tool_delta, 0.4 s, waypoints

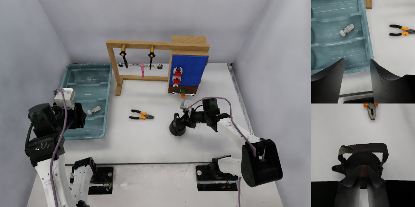R 139 838 414, -83 50 24, 27 -1 96, 10. L -309 649 350, 8 50 86, 100 0 -9, 46. Camera 942, 1 85 53, 100 -1 0

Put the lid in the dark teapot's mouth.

R499502506499500499490 L500500500500500500501
